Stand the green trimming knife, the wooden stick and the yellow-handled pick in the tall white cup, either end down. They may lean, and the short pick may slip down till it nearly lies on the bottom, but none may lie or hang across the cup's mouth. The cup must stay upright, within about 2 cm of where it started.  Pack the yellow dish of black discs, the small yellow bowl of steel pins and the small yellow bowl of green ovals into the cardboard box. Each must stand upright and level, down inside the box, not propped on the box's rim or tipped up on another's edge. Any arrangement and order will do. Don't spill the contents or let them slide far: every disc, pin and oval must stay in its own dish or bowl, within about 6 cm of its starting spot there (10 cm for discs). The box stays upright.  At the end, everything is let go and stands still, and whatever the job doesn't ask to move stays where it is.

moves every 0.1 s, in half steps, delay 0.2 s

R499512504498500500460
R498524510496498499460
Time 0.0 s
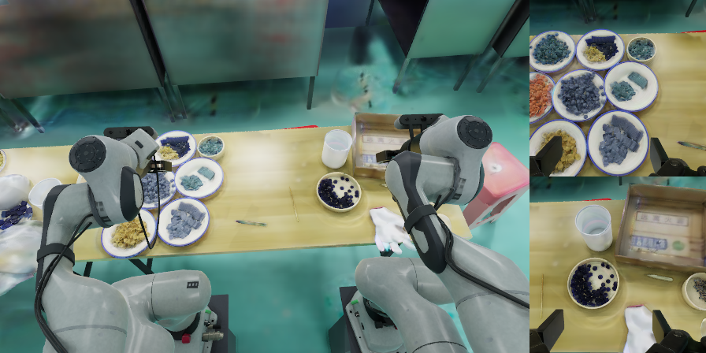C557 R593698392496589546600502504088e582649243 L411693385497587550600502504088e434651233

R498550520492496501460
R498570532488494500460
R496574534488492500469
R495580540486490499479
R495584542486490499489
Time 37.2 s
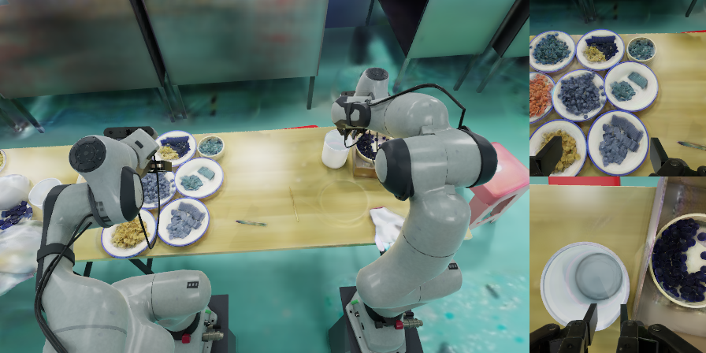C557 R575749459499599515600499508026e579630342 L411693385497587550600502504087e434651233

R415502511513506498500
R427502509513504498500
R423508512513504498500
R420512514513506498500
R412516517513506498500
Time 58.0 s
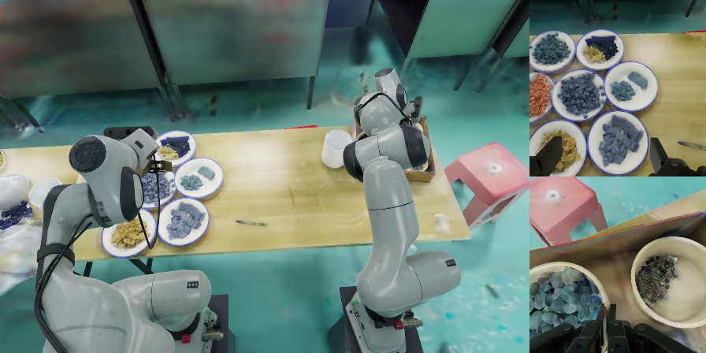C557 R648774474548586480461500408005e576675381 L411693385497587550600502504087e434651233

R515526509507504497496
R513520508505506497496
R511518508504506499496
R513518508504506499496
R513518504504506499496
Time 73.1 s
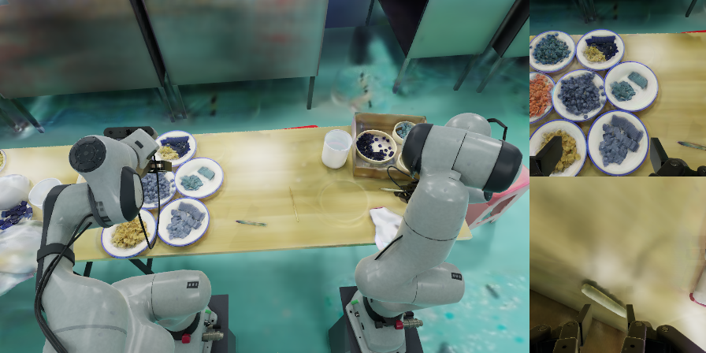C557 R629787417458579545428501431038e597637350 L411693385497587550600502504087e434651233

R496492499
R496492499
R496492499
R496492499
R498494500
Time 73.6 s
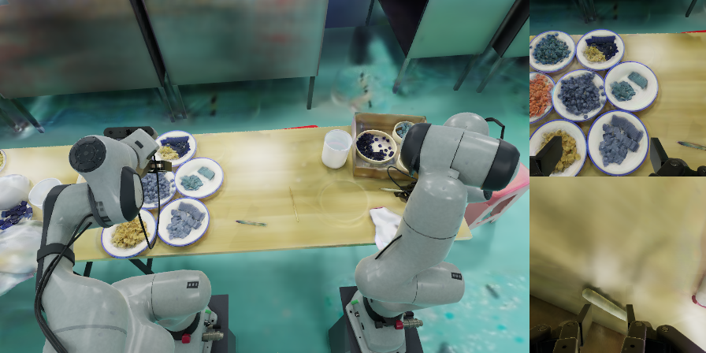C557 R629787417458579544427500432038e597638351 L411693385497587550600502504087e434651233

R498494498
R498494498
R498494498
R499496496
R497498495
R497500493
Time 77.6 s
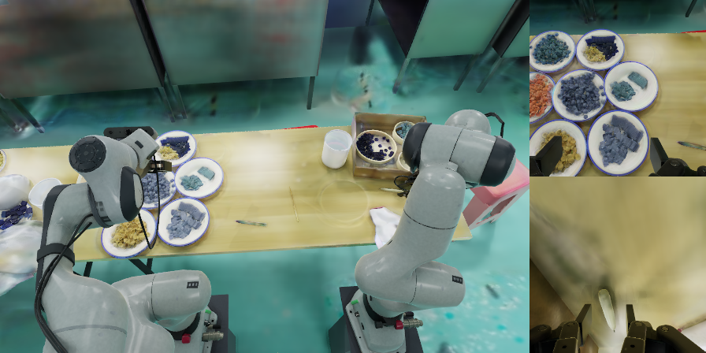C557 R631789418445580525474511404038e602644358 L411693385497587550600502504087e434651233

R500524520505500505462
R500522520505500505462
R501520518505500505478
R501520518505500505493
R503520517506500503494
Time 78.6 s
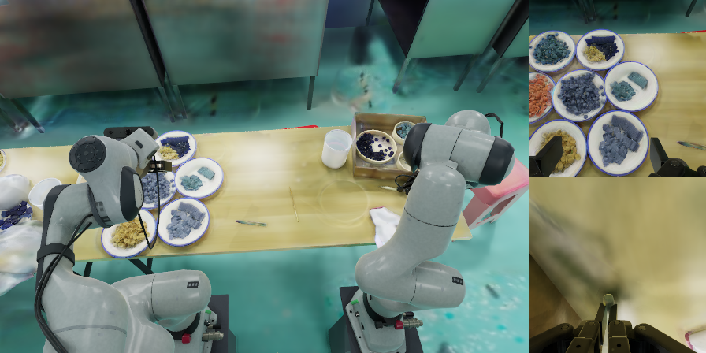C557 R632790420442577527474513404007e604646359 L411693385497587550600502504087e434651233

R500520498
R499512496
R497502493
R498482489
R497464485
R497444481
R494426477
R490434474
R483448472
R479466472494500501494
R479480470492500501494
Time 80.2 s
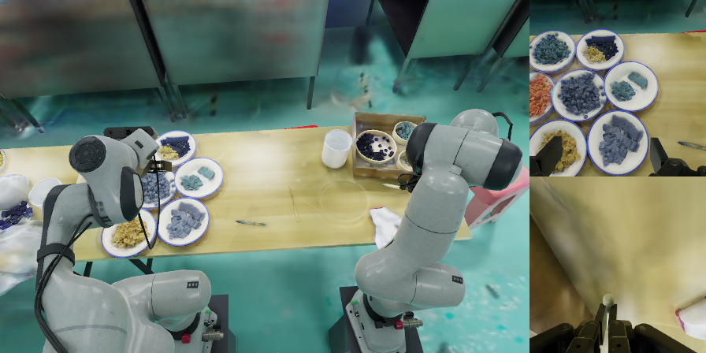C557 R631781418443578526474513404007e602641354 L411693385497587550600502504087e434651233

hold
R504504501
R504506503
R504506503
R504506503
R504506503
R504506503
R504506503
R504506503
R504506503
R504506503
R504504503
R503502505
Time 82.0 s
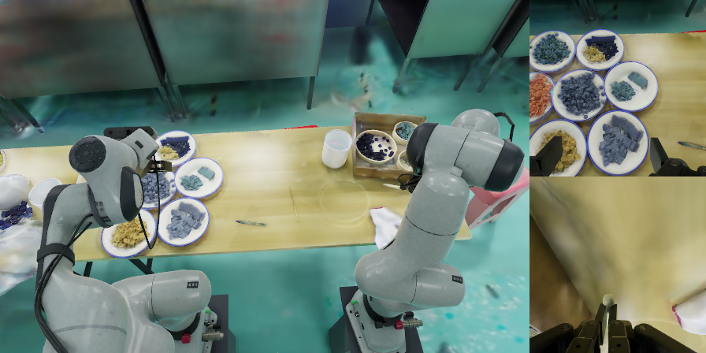C557 R631780418443578526474513404006e601640353 L411693385497587550600502504087e434651233

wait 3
R495490503500500498494
R491480506499498496494
R476450518496496487494
R460422529493494481494
R435388545493492470494
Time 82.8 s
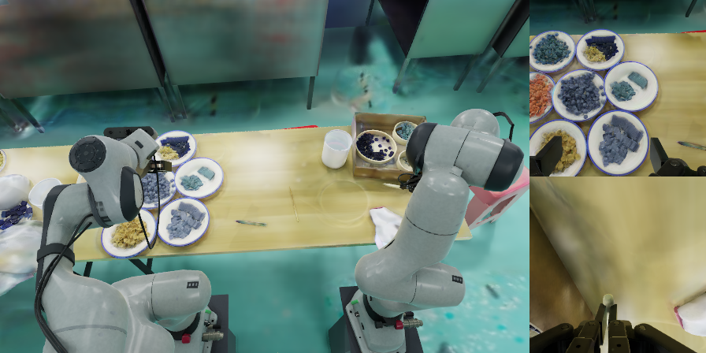C557 R631780418444579525475513404006e600638351 L411693385497587550600502504087e434651233

R413366555492490464494
R397364555493490458494
R387370551492490456494
R388386549492490454494
R390398549492490452494
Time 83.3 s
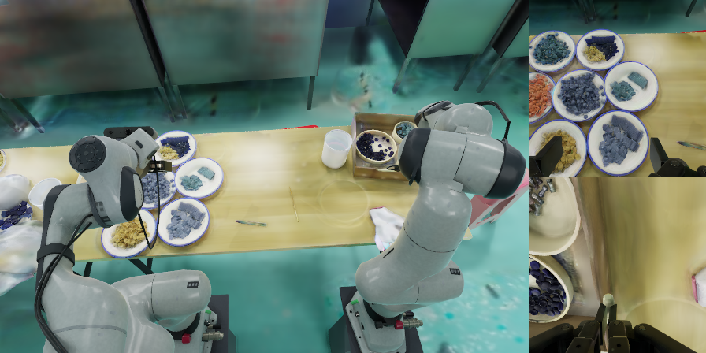C557 R620760432465593514487510401006e591630340 L411693385497587550600502504087e434651233

R395408552494490452494
R398410559494490452494
R412422557494490456494
R423436553493492460494
R437450546492494466494
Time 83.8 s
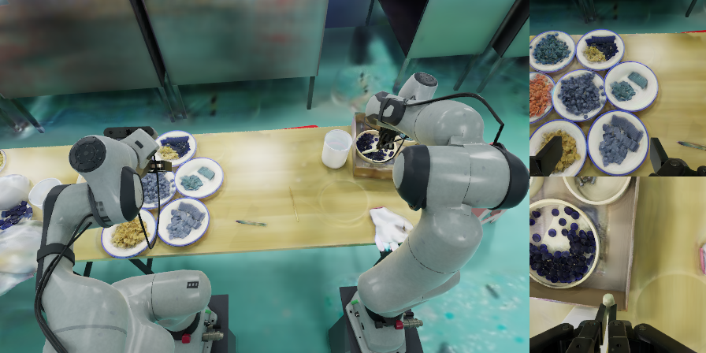C557 R602743443494599509497508400006e585626331 L411693385497587550600502504087e434651233

R443466547490496464494
R442480551491496460494
R446490549491496462494
R439502554491496460494
R439508558491496458494
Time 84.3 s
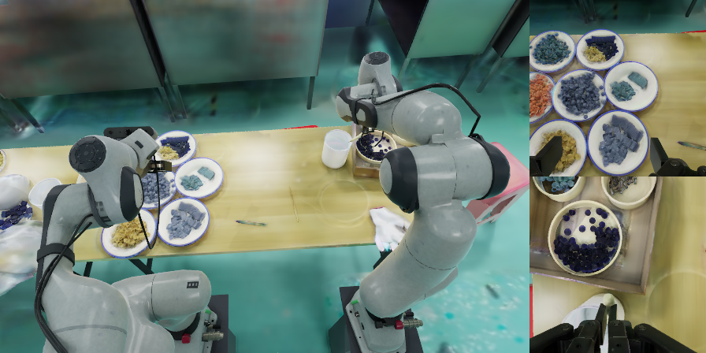C557 R587734454520598507505506400006e577628335 L411693385497587550600502504087e434651233

R453508548492498464494
R458530543494498468494
R467548539495500471494
R481570525496502477494
R492584513497502483494
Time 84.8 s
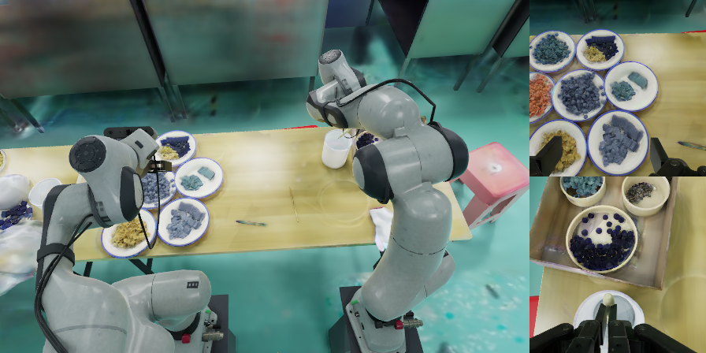C557 R577737462537593505509502400006e568634345 L411693385497587550600502504087e434651233

R499584504498502489494
R506580503501500492494
R506572501
R507562497
R507554493
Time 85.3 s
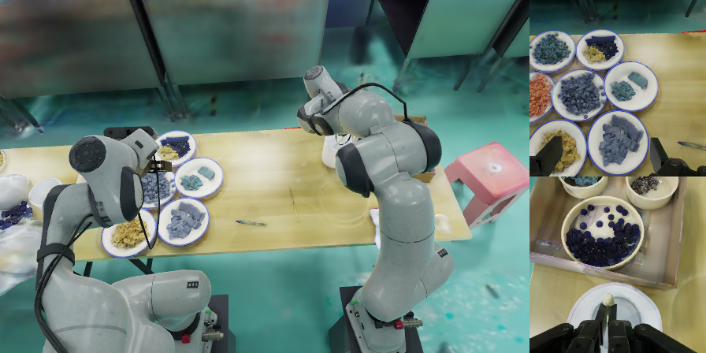C557 R574754465544590504510499400006e562641354 L411693385497587550600502504087e434651233

R508544491
R508536491
R506528489
R504524489
R504522489
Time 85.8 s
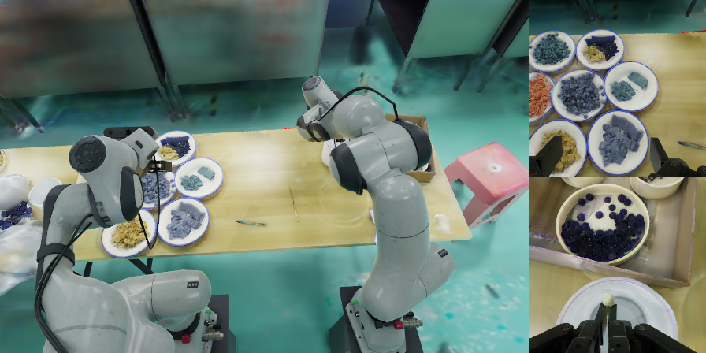C557 R575763465545589504510500400006e560645357 L411693385497587550600502504087e434651233

R504520489
R504520489
R504520489
R504514491
R504510491
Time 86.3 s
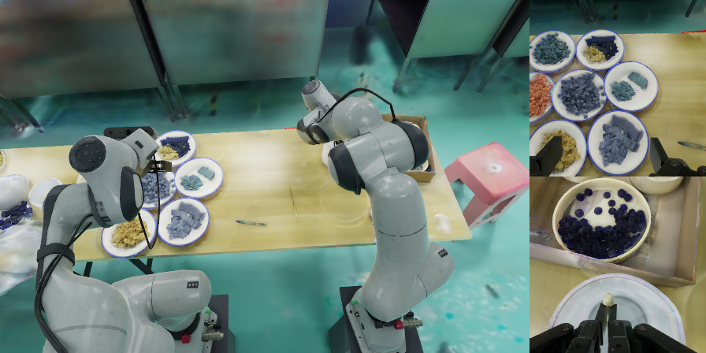C557 R575766465545589504510500400006e559646358 L411693385497587550600502504087e434651233

R504504491
R504502491
R502502490
R502502490
R502500490
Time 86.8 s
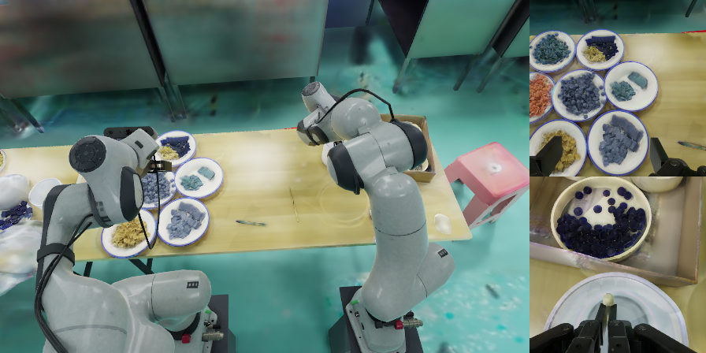C557 R575767465545589504510500400006e559647359 L411693385497587550600502504087e434651233

R501498492
R499494494
R499494496
R499492496
R499494496
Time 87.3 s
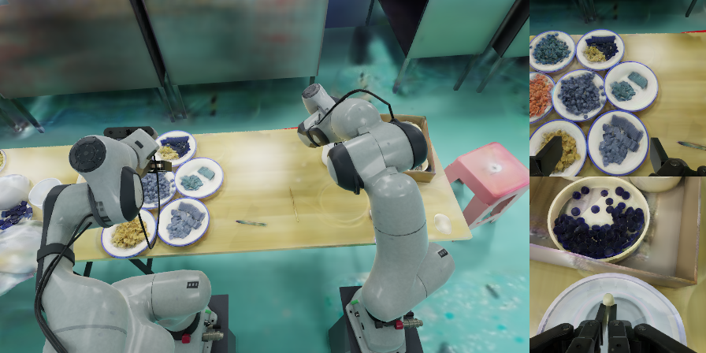C557 R576768464546589504509500400006e559647359 L411693385497587550600502504087e434651233

R499496496
hold
hold
hold
hold
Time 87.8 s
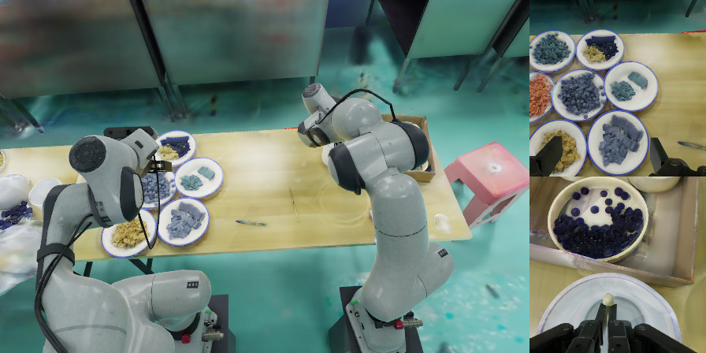C557 R575767464545589504509500400006e559646358 L411693385497587550600502504087e434651233

hold
R502500502500502500516 L506506501498504500460
R502500502500502500516 L512514500496508499460
R502500502500500500516 L528532501492518501460
R502500502498500500507 L546550502486528499469
R500492502 L562568505482538501484
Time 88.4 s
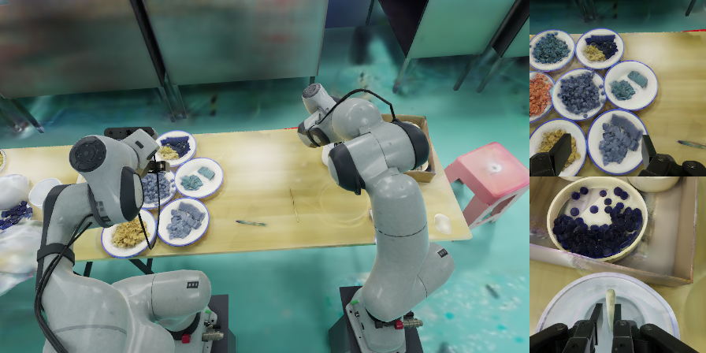C557 R575767464545589504509500400022e559646358 L412694384497587549600502502058e433651234

R498486502 L570580507480544500494
R496484501 L562570507482538499500
R498468500 L562572505482538499500
R503454496 L562572505482540501500
R505452495 L556564506484536501500
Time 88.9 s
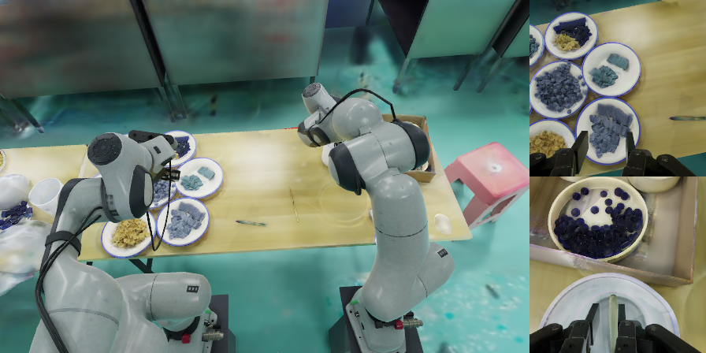C557 R575766464545589505509501400022e560645357 L421704384504592539598503482041e427647237

R523442488 L560568507484538501500
R538438480 L564570507482540501500
R541446477 L557562508486536501500
R557456466496496501500 L557562510486534501500
R568464459496496501500 L555560512487534502500
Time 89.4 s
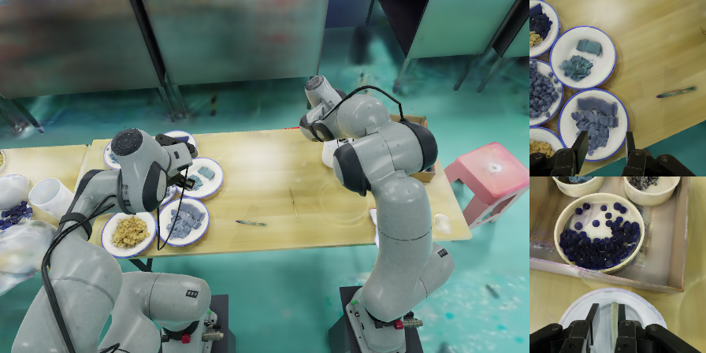C557 R579757464546589505507502400022e563641354 L432717383508596525591503458041e421639246

R581468456494496501500 L555562512487536504500
R561478466496494501500 L543546512489528502500
R562480471497494504500 L543546512489526502500
R566480471497492504500 L545546512489528504500
R577480469497492504500 L550548513489530506500
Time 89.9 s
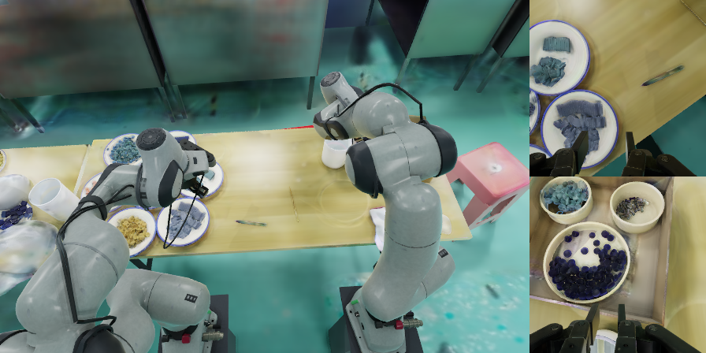C557 R591751458547588503506500400022e567636349 L439726383509598517583502444041e418633255

R566482473499492504500 L544540514491526504500
R568480472499492504500 L546544514491528506500
R570478470499492504500 L546546514490530508500
R579476469499494504500 L550552515490532508500
R565478475499494504500 L542544514492526509500
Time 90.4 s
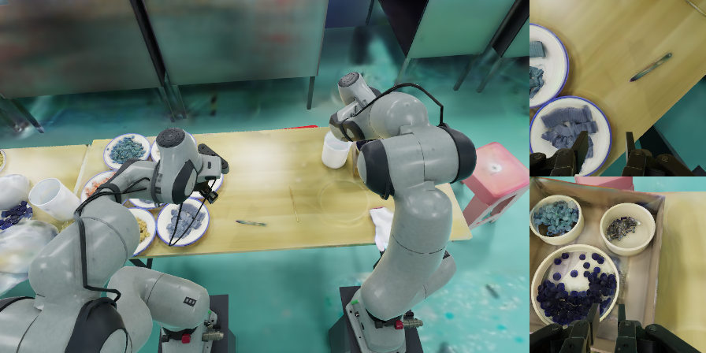C557 R606748453546588503506500400022e573632344 L447735383506599508571501430041e418628266

R568476474499494504500 L542548514492528509500
R570476474500492502500 L544548514492530511500
R578474471500492502500 L546552514492532513500
R565478477500492502500 L540546515494528511500
R567476476499492504500 L540548517494530511500
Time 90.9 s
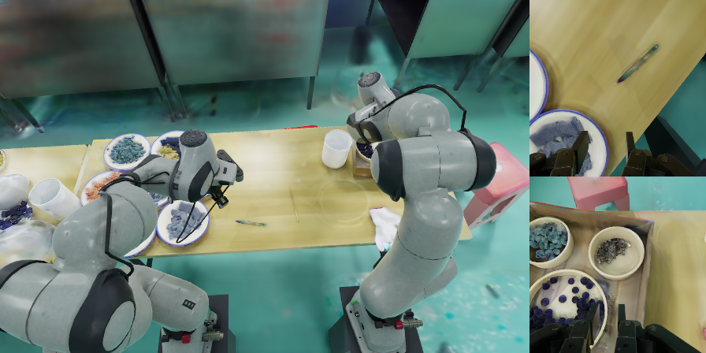C557 R621744447547588502506500400022e579629340 L455743383502600502559500419041e421624278

R572474474499492504500 L540552517494532513500
R580472474500494502500 L542556516494534513500
R567476478502494502500 L538548515494528511500
R569474478502494502500 L540550515494528513500
R571474476502492502500 L542554516496532513500
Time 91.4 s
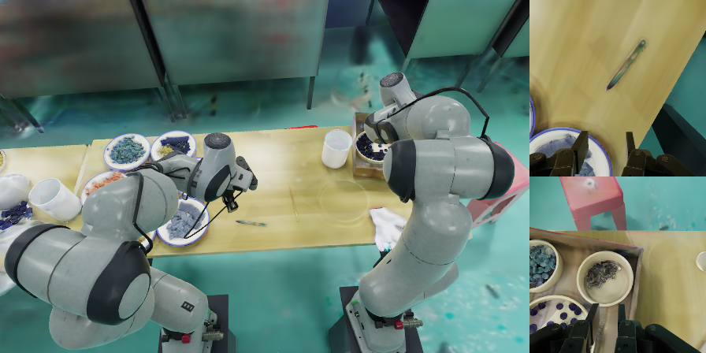C557 R633741443546589502506499400022e583628336 L462751383496600498546500411041e425622289

R580472474500492502500 L548558515495534515500
R563476479500492502500 L540548513496528511500
R560476480500492502540 L546556514496532513500
R558476482502492502540 L550564515495536515500
R551478487502494500540 L548560515497534516500
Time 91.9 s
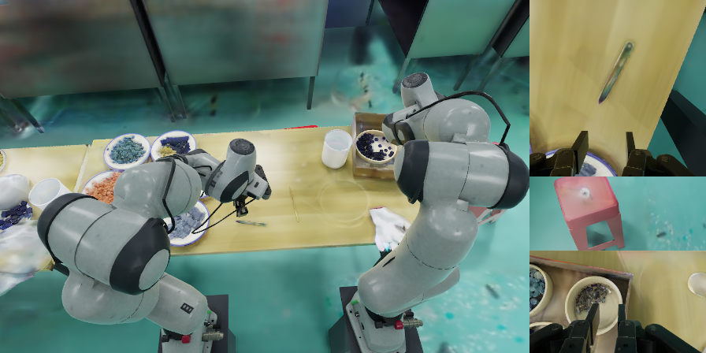C557 R647738438546589502506499400022e587626332 L469759383487599496531500405041e432622301

R543480489502494500540 L557570512497536518500
R534482492500494500540 L561574513497538518500
R523484496500492502529 L557568512499532516500
R514486499500492502517 L557572512499530514500
R510486502500492500505 L551570511501526514500
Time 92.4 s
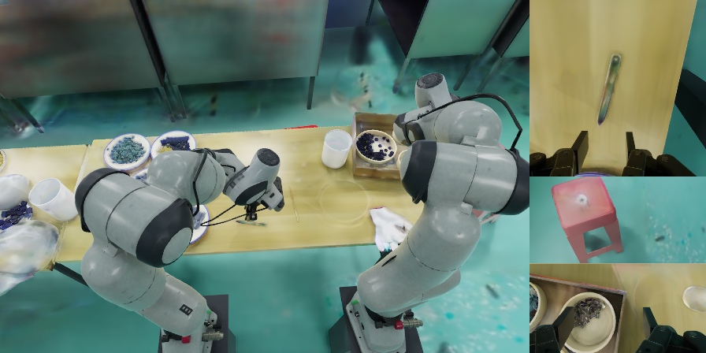C557 R656736435546589502506499400083e589626331 L478771384474597498505500400041e441625315

R506488503502494500500 L547566512502524513500
R503488505502494500500 L537552511501518508500
R503488505502494502500 L529546509501514506500
R504490503500494502500 L521540510503510505500
R504490501 L517536507503508505500
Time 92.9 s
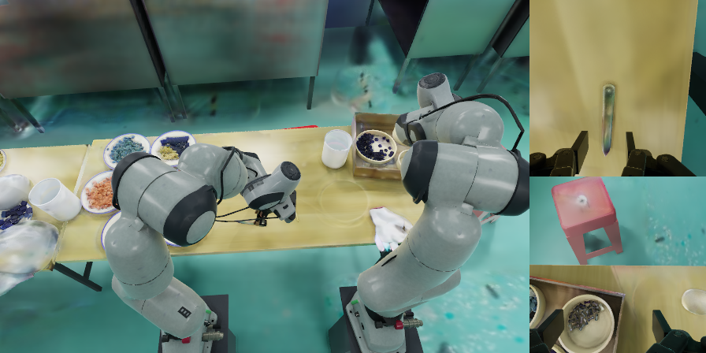C557 R656736435546589503507500400088e589626330 L485781385467594502490499400041e449629325

R502492500 L517532505504506503500
R500496502 L515530505504506503500
L513526504
R495504503 L511526506
R496504501 L509528506
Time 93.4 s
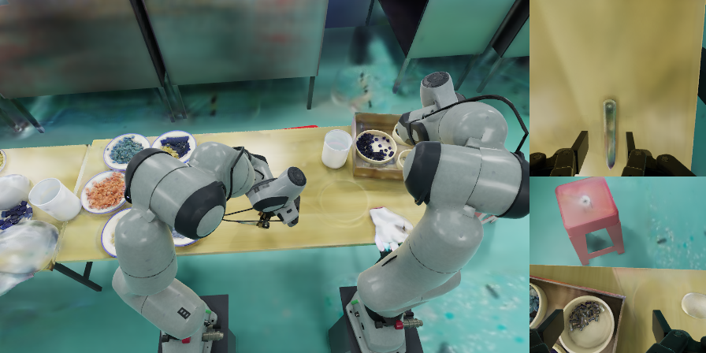C557 R657734435545589504509500400088e590625329 L487785385465594504486499401041e453632329

R498504502 L507528505
L505522505
L505518505
L503512505
L503510507
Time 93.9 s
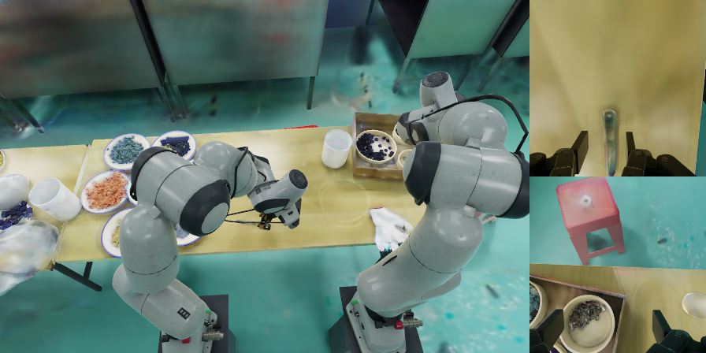C557 R657734435545589504509500400088e590625329 L488788385465593504486499401041e454633331

L503508505
L503508505
L501508504
L502508502
L500506502
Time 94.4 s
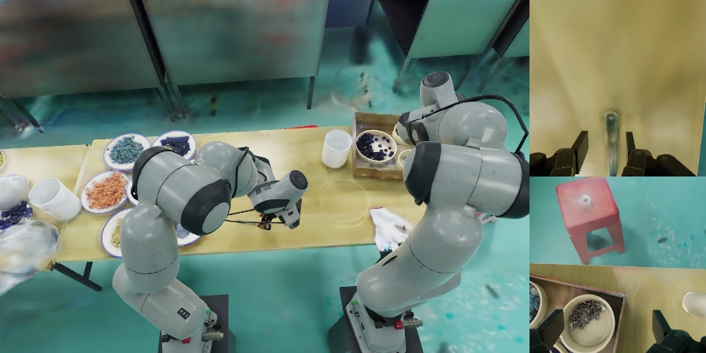C557 R657734435545589504509500400088e590625329 L488788385465594505486500401041e454634331

hold
hold
hold
hold
hold
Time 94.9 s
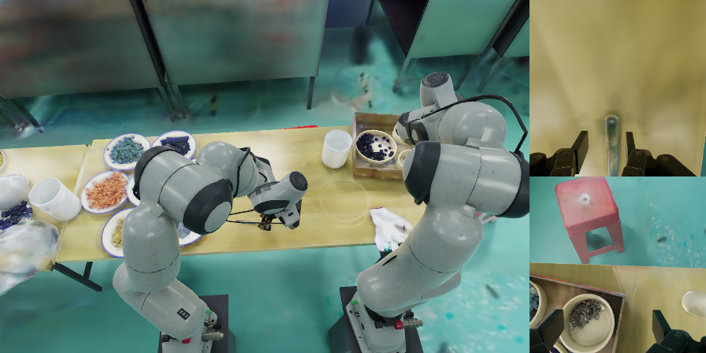C557 R657735435545589503509499400088e590625329 L488789386465594505486500401041e455634332

hold
L501504496
L503508492
L505512495
L505514497
L502516498
L502516500
L502516500
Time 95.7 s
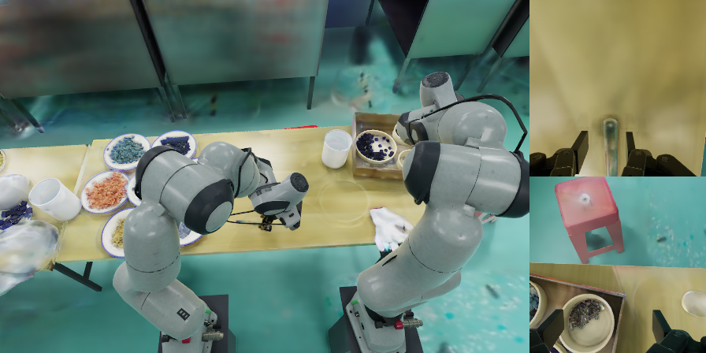C557 R657735435545589503509499400088e590625330 L489791385465593505485500401041e456635333

L502516500
L502514500
L502514500
L502516500
L502520500
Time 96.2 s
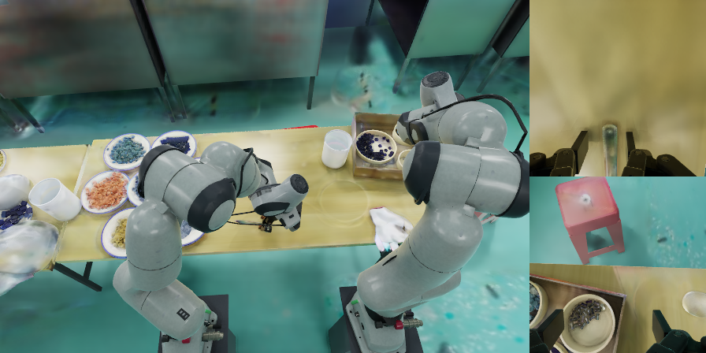C557 R657734435545589504509500400088e590625330 L489792385465593506485500401042e457636334

L502520500498500500460
L500520500498500500460
L500520500498500500460
L498522500498500500473
L498522502498498500485
L498522502498498500485
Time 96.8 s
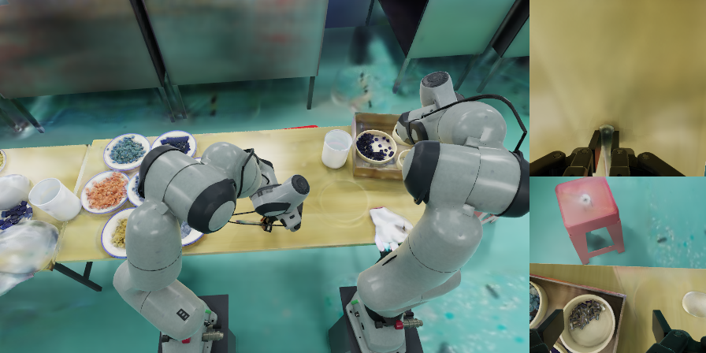C557 R657735435545589504509499400088e589625330 L490792385464593506484501401015e457636333

L498522502498498500485
L498522502
L498522502
L498522502
L498522502
L494508497
L493496495
L493478495
L493462495
L493444495
L491430492
L492438488
L491454484
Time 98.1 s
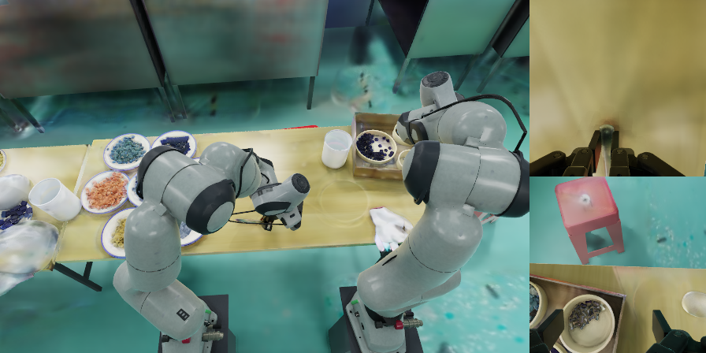C557 R657735435545589503509499400088e589625330 L490790386464593507485502401014e456635332

L489472480494502499490
L486484475492502499490
L487488473490502500490
L486488475492502499490
L487486481494502499490
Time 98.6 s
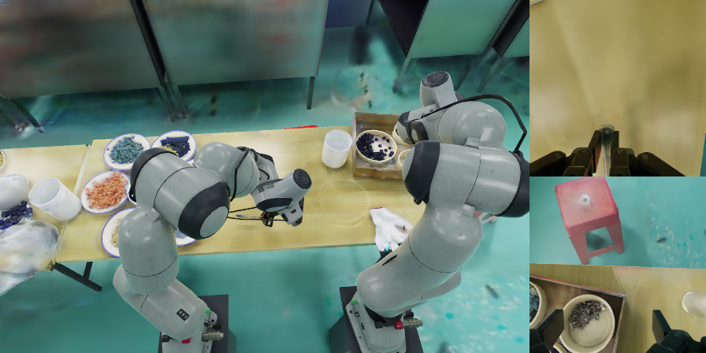C557 R657735435545589503509499400088e589625330 L490784387464593508486503401014e454632329

L490488488
L493490493
L498494498
hold
L502504500
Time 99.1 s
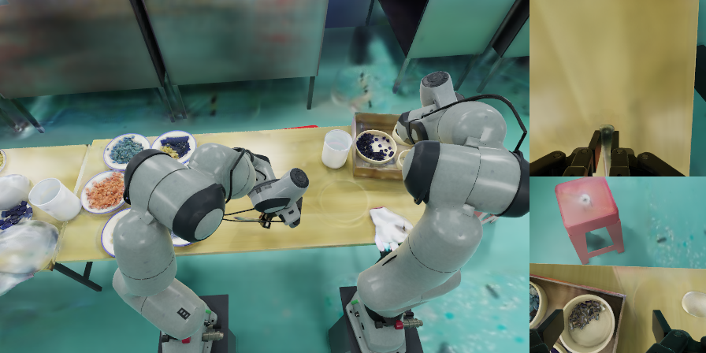C557 R657735435545589503509499400088e589625330 L488782384465593506485500401014e452631327

L502506502
L502506502
L502504502
L502504502
L502504502
L502504502
L502504502
L502504502
L502504502
L504504503
L504504503
L504502503
L503502505
L505500505
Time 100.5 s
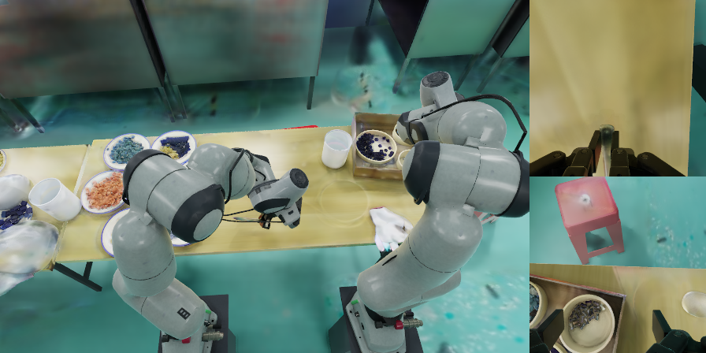C557 R657735435545589503509499400088e589625330 L488783384465593505485500401014e452631327

L505500505
L503500505
hold
hold
hold
hold
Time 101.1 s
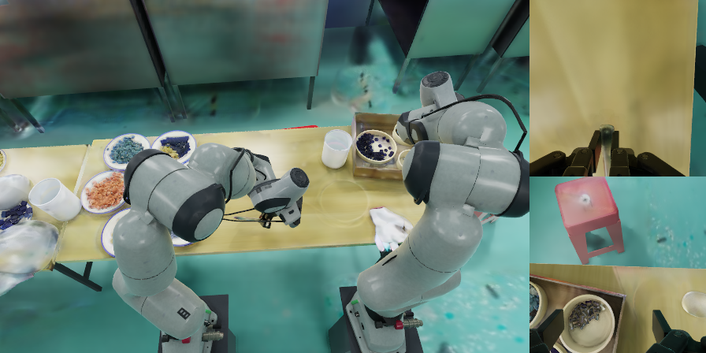C557 R657735435545589503509499400088e589625330 L489783385465594505485500401014e452631327

L505492505500498498490
L510482510499496496490
L532462528498490487490
L549444545497484481490
L557436557498482477490
L558432561498482477490
L559434557498482477490
L545448541499486482490
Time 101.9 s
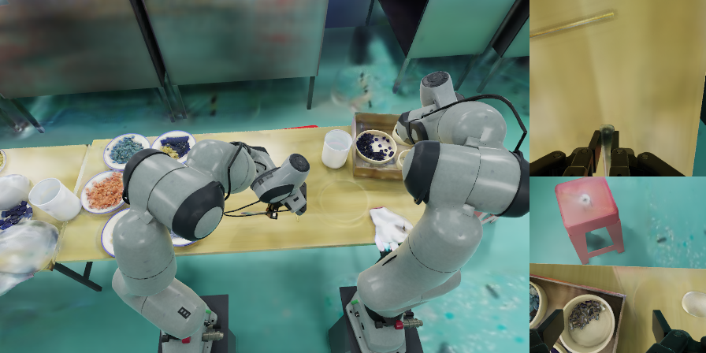C557 R657735435545589503509499400088e589625330 L498776393476597501496500400014e451631328

L548450539499486482490
L550452538500486480490
L557450545500484478490
L548458539499488482490
L551458544502486480490
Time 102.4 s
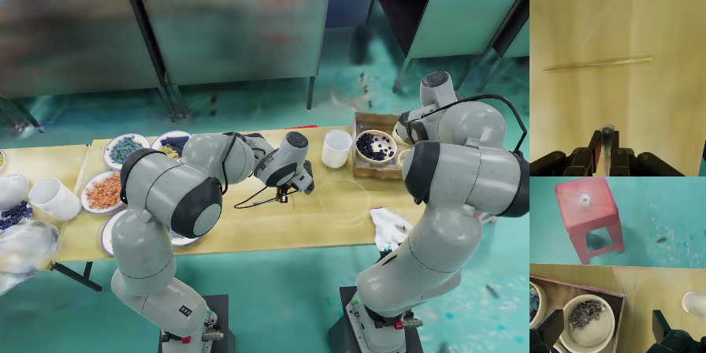C557 R657735435545589503509499400088e590625330 L508767402489599500508501400014e450631329

L557458547502486478490
L564456552502484476490
L555466546502488480490
L556466549502486480490
L562466552504484478490
